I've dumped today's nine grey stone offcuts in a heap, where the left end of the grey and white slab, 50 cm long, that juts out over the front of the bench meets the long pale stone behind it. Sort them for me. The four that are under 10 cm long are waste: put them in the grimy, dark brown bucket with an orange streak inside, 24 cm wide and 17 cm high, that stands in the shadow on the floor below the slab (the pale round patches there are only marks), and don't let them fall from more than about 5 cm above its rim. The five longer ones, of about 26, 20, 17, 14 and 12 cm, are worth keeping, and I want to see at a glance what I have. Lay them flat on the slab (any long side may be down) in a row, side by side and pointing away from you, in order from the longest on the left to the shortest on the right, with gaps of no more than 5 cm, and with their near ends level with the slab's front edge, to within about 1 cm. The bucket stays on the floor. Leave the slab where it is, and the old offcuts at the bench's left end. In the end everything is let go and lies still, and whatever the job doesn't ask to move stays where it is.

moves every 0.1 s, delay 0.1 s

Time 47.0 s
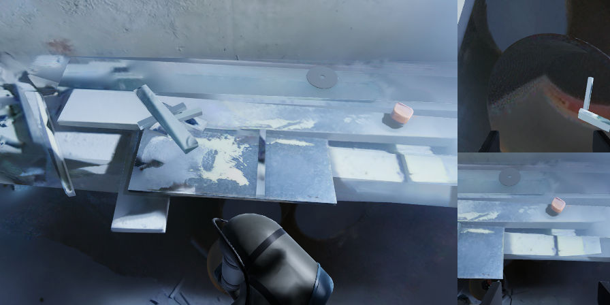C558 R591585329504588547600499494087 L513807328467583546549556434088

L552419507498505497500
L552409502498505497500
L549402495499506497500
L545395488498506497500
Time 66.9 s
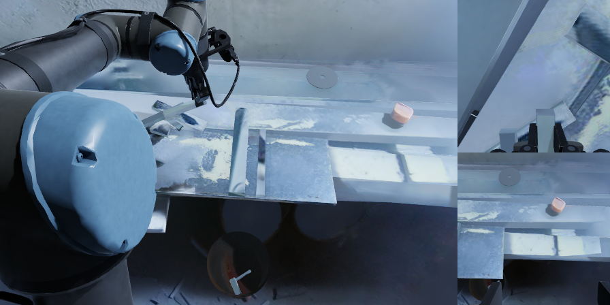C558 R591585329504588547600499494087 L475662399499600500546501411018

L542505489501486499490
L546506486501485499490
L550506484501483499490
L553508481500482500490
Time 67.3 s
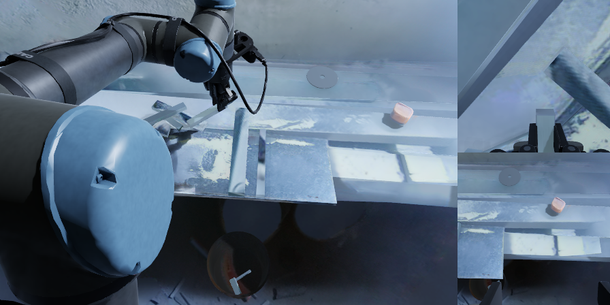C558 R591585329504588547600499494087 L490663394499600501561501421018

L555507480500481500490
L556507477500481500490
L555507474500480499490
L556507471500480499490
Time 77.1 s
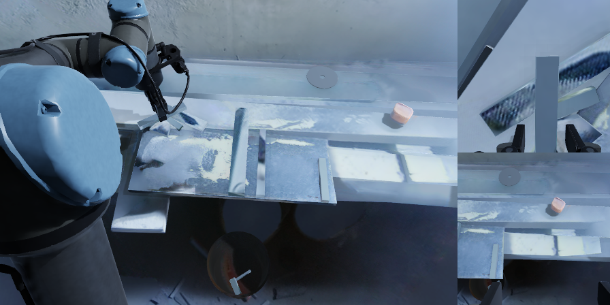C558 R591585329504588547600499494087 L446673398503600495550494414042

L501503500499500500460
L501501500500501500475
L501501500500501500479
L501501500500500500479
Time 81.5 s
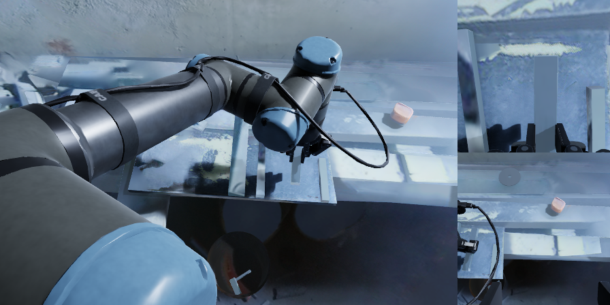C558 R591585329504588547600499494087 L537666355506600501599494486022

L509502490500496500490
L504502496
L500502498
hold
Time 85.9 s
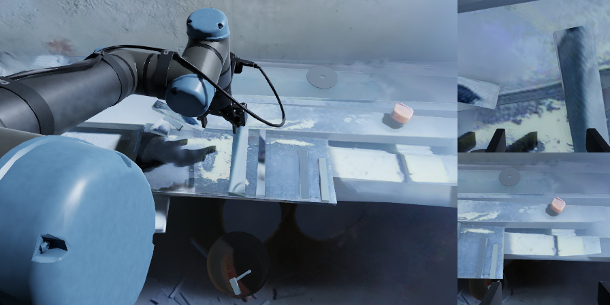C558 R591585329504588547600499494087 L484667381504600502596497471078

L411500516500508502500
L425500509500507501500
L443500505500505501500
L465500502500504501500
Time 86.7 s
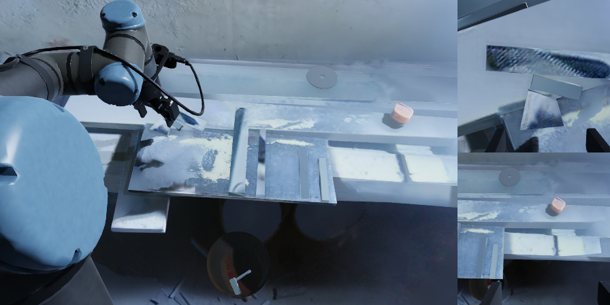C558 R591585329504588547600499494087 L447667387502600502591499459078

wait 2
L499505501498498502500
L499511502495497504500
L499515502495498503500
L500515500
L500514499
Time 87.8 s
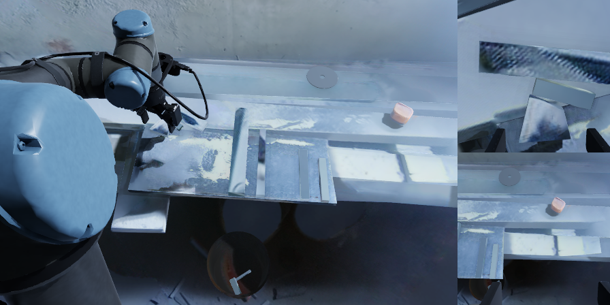C558 R591585329504588547600499494087 L447675387498600498592501461078

L500512499
L500508499
L500506499
L500504500500500500460
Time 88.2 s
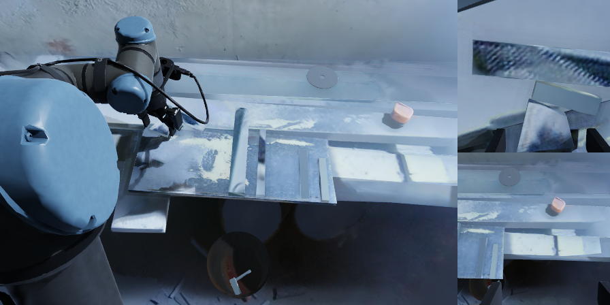C558 R591585329504588547600499494087 L447678387498600498592501461078

L500504500500500500460
L500503500500500500460
L500502499499500500460
L500501499499500500460
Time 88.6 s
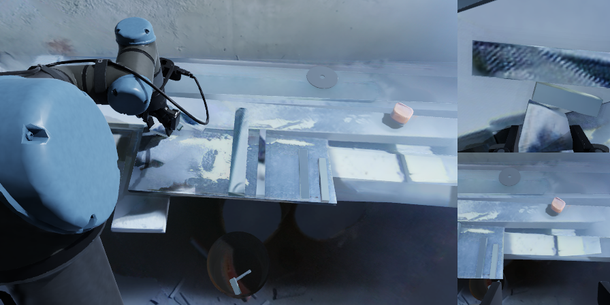C558 R591585329504588547600499494087 L447678387498600498592501461053

L500501499499500500460
L500499500500500500460
L500496500
L500491500
L500487500
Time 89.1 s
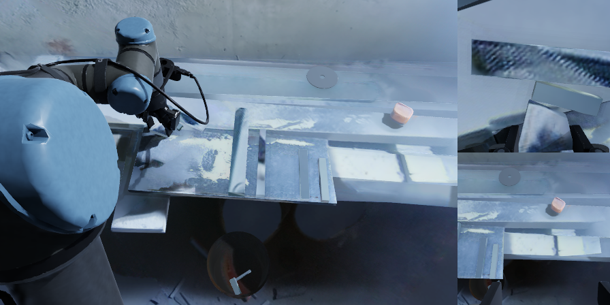C558 R591585329504588547600499494087 L447678387498600498592501461053

L500484501
L500484501
L500483501
L500484501
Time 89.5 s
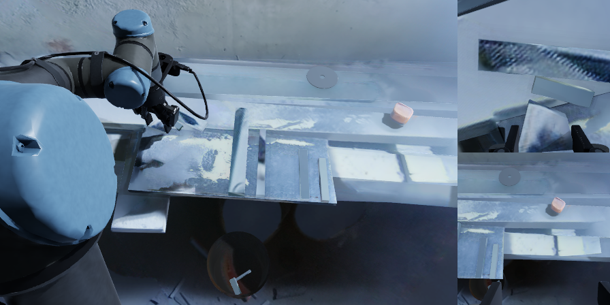C558 R591585329504588547600499494087 L447674387498600497592500461053

L500489501
L500494501
L500497501
L500497501
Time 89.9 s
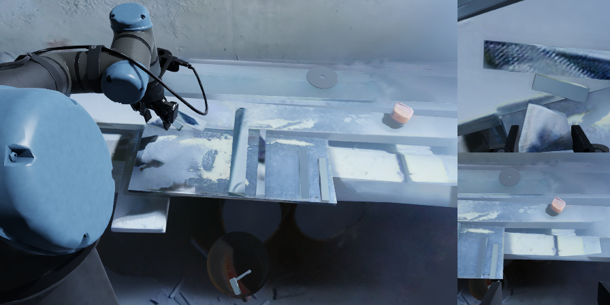C558 R591585329504588547600499494087 L447671387498600498592501461053

L500498501
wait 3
L505500498
L519499492500503501490
L540498482501507503490
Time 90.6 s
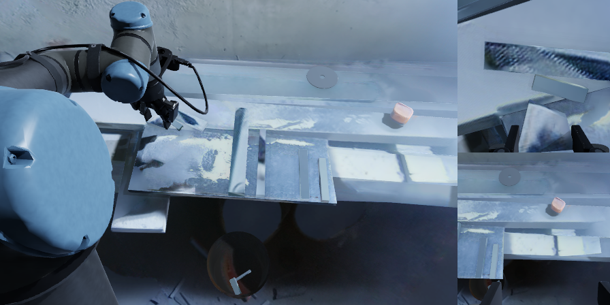C558 R591585329504588547600499494087 L448670387498600498592501461053

L560498469502511505490
L575497457504513505490
L584496444504515506490
L589495431505518506490
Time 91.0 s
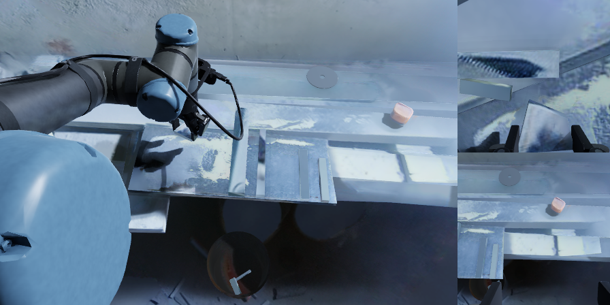C558 R591585329504588547600499494087 L470669375493600502586507449053

L590495419507520507490
L586494409508521506490
L578494401509521505490
L566494396509521504490
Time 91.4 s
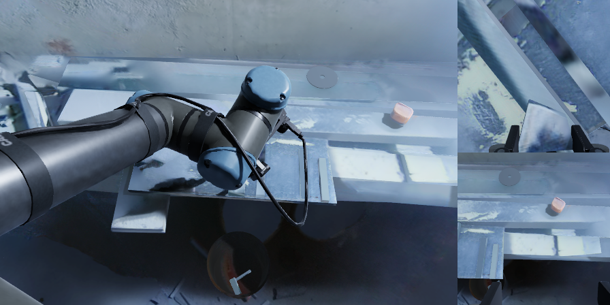C558 R591585329504588547600499494087 L503666345486598513569519430053

L554495394510521502490
L542495396510520501490
L531496402509518500490
L521497411508517500490
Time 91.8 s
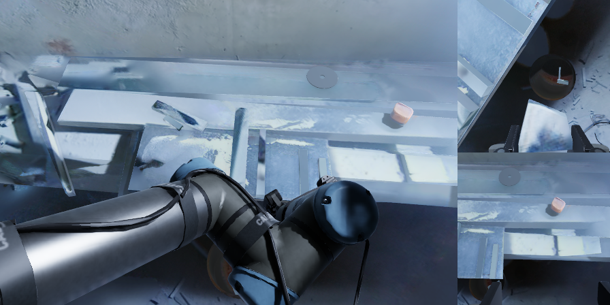C558 R591585329504588547600499494087 L522664308489595528549530418053

L512497423507515499490
L505498437506513499490
L501498454505509499490
L500500472503505500490
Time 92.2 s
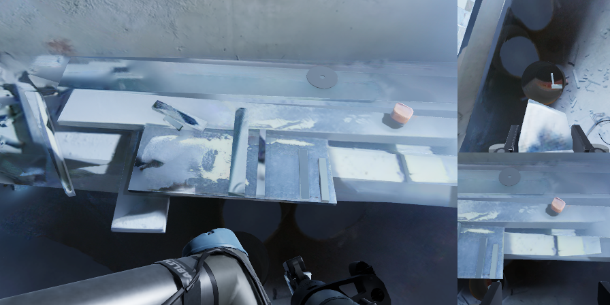C558 R591585329504588547600499494087 L527663281496592538533537413053

L500500488
L500501497
hold
hold
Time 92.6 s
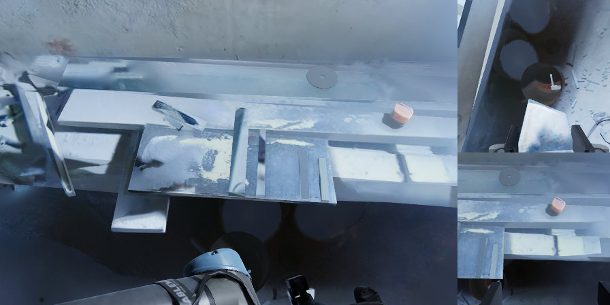C558 R591585329504588547600499494087 L527663276497592540531539413053

hold
L501502502
L505506506
L512512513501499500490
L518519520501498501490
L523526528502497501490
L527534534502496502490
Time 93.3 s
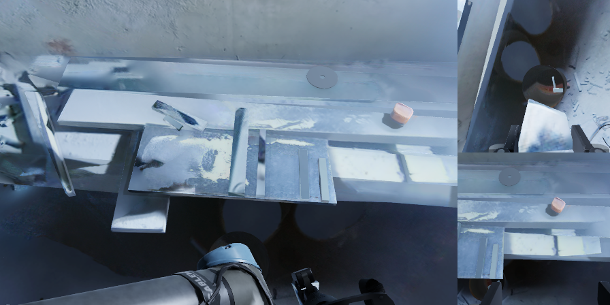C558 R591585329504588547600499494087 L531667281496591541532540414053

L529543539502495502490
L529553543502495502490
L527563547502494502490
L523573550502494503490
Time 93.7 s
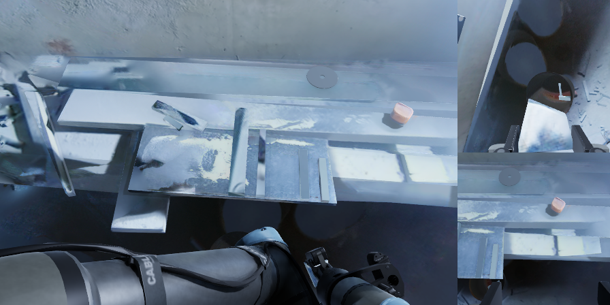C558 R591585329504588547600499494087 L542684295492590543536543417053

L518582551502494503490
L510592550502494503490
L503599547503494503490
L494605544503493504490
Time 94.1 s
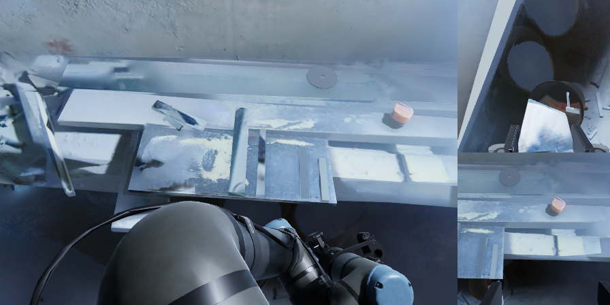C558 R591585329504588547600499494087 L548714313485588544541546421053

L484609538503493504490
L474612532502493504490
L466612525502494503490
L459609518502494503490
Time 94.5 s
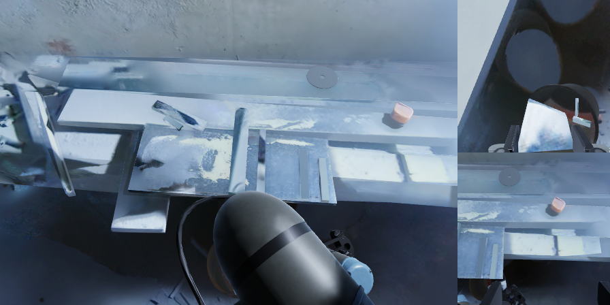C558 R591585329504588547600499494087 L542753327477586546545551427053

L453605510502494503490
L448598503502494503490
L447590497501495503490
L447580492501496503490
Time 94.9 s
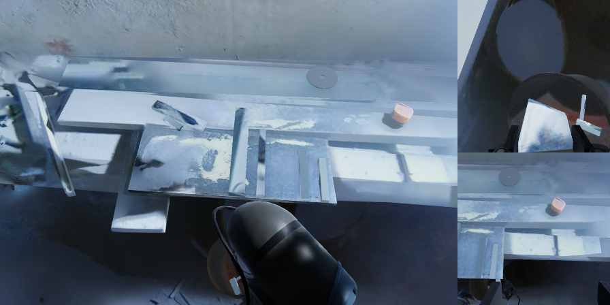C558 R591585329504588547600499494087 L525791330471584546548554431053

L450569488501496503490
L455558487501496502490
L462546487501497502490
L471533490
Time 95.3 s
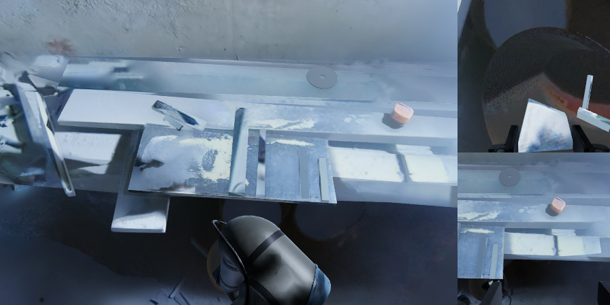C558 R591585329504588547600499494087 L508815326466582545550557435053

L482520493
L492508497
L498503499
hold
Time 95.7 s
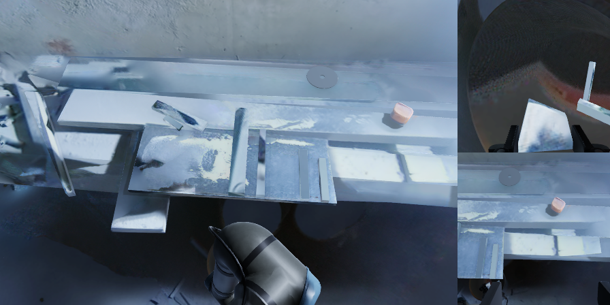C558 R591585329504588547600499494087 L502822324465582546550558435053

hold
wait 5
L500499500500499500531
L500498500500499500531
L500498500500499500531
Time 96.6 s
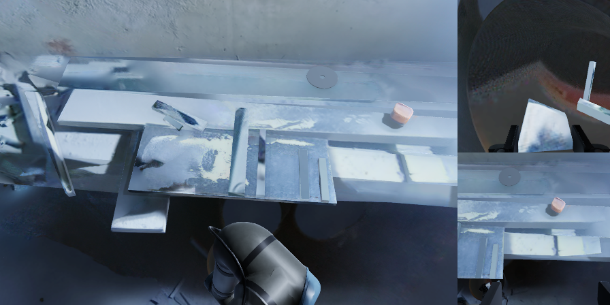C558 R591585329504588547600499494087 L502822324465582545550558435057

L501497501500500500524
L501498501500500500512
L501498501
L502499501
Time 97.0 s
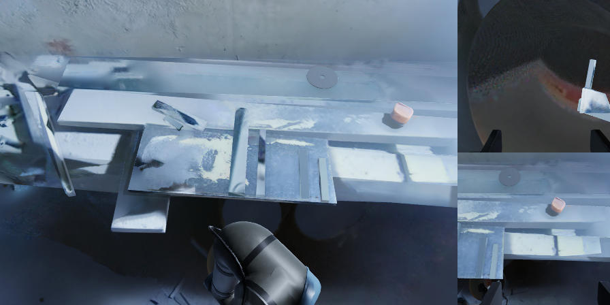C558 R591585329504588547600499494087 L501822324464582545550557435084

L502499501
L501499501
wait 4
L503497501
L509490504500501499500
L519478507
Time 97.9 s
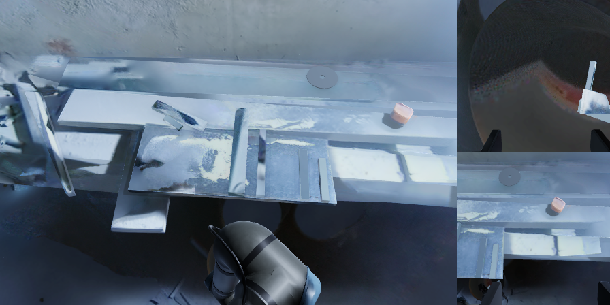C558 R591585329504588547600499494087 L502821324464582545550557435085

L529465510499503499500
L539452511499503498500
L545441511499504498500
L549430509499504497500
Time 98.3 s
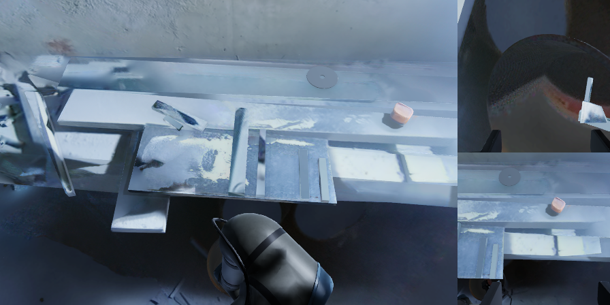C558 R591585329504588547600499494087 L513807328467583546549556433085

L551420506498505498500
L551410501498505497500
L550402495498506497500
L545396487498506497500
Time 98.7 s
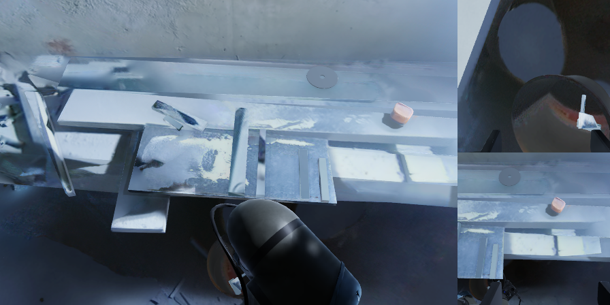C558 R591585329504588547600499494087 L532777330473585546547553430085

L539392480497506497500
L531390472497506497500
L522390466498506496500
L513393459498507496500
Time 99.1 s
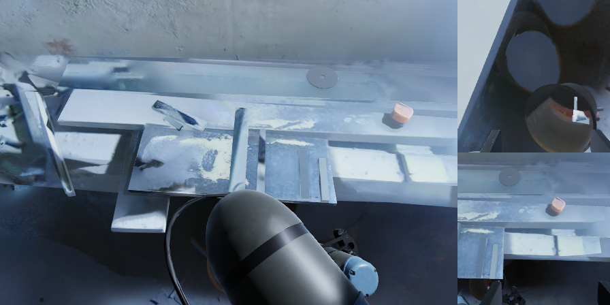C558 R591585329504588547600499494087 L545738323480587545543549424085

L504398455497507496500
L495404452497507497500
L487412450497506497500
L480421449498506498500
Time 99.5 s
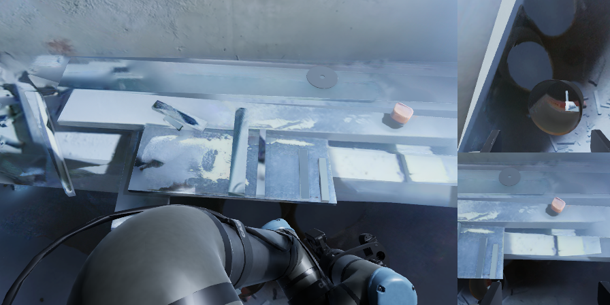C558 R591585329504588547600499494087 L546701306488589544539545419085

L476431451497506498500
L472441454498505498500
L471451457498505498500
L471460461498504498500
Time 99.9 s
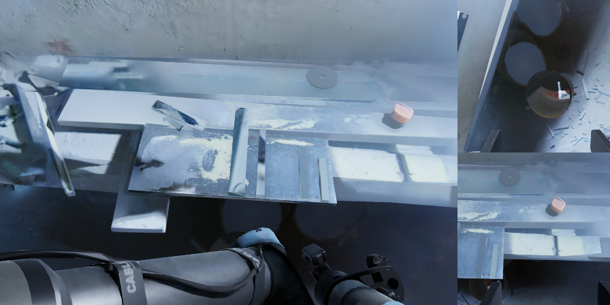C558 R591585329504588547600499494087 L538676289493591542534541416085

L474469467498504498500
L478477474498503499500
L483484481
L490491489
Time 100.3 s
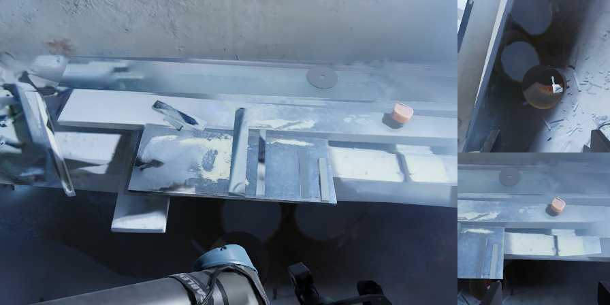C558 R591585329504588547600499494087 L529664278497592540531539413085

L495497495
L499501498
hold
hold
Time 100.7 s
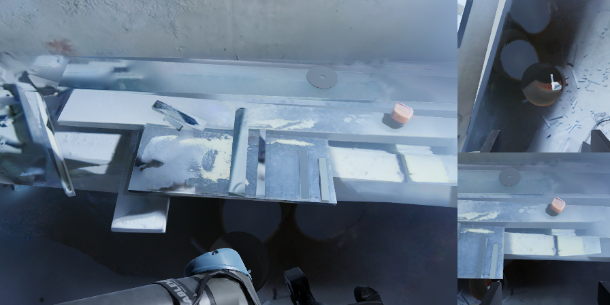C558 R591585329504588547600499494087 L527663276497592540531539413085

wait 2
L500501504
L500501516498498500500
L501501535496495501500
L500501556494492502500
L496502573493490503500
L488503588491488502500
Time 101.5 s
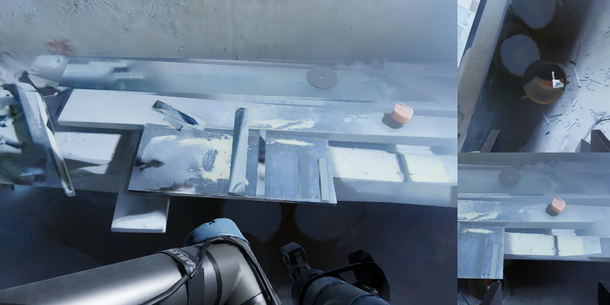C558 R591585329504588547600499494087 L527663290493594535536535413085

L479503600490487501500
L467503610489486499500
L453504614489485498500
L439505615489484497500
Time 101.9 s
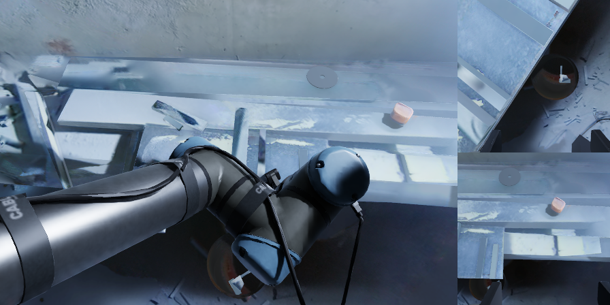C558 R591585329504588547600499494087 L518664326488597521550524417085

L426505611490484496500
L416505604491485495500
L410505593492486494500
L409504580494487493500
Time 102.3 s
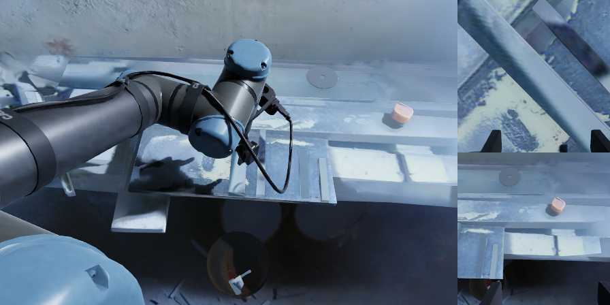C558 R591585329504588547600499494087 L490666366491599506567511426085

L413504565495489493500
L423503550497491494500
L440503535497493496500
L462502520499495497500
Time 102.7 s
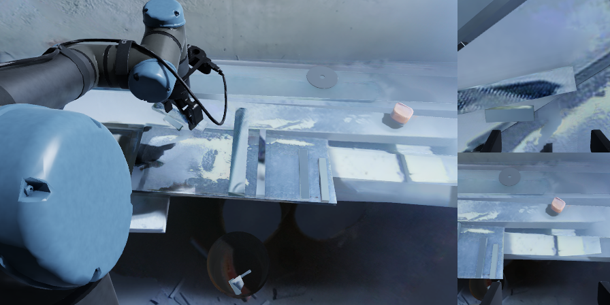C558 R591585329504588547600499494087 L460667388498600500577501436085

L483501509
L496501503
L500501501
hold
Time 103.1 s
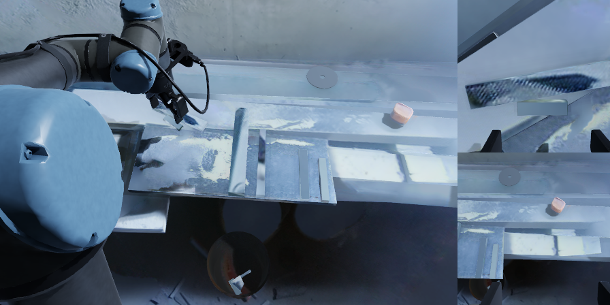C558 R591585329504588547600499494087 L453668392500600499579499438085

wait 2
L500505501499501502500
L500511501498501503500
L499514500498501503500
L499514499
L499513500
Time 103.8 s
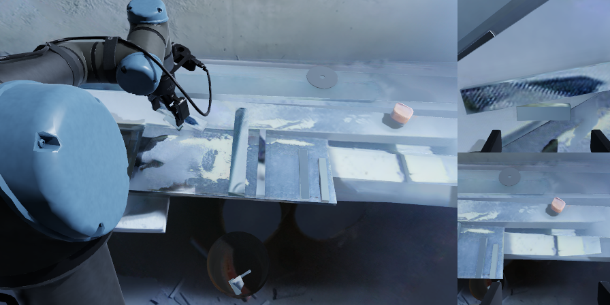C558 R591585329504588547600499494087 L453671392498600497578500438085

L500514499
L500514499
L499514498
L499512498
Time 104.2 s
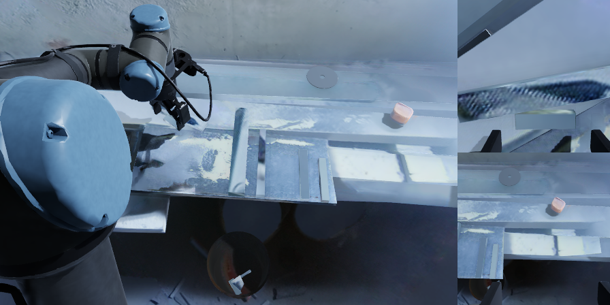C558 R591585329504588547600499494087 L453676392498600497578500438085

L499510498
L499507499
L499505499
L499503499500500500460
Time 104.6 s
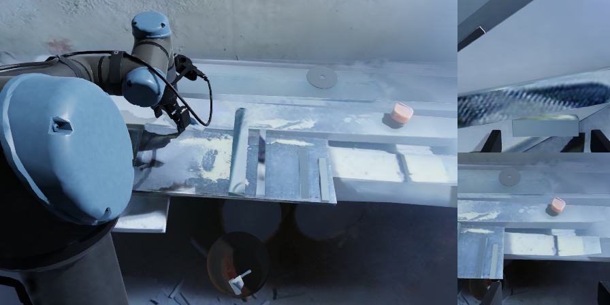C558 R591585329504588547600499494087 L453679392498600497578500437085

L499502499500500500460
L499501499500500500460
L499500499499500500460
L499500499499500500460
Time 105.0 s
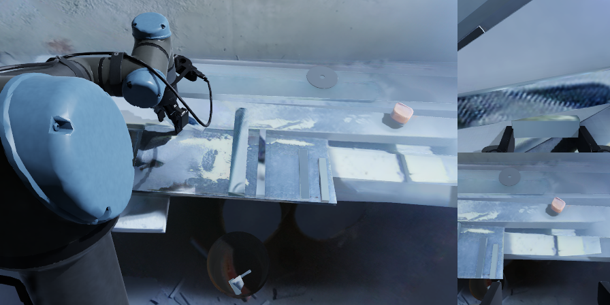C558 R591585329504588547600499494087 L453679392498600497578500437062

L499500499500500500460
L500497500500500500460
L500495500
L500490500
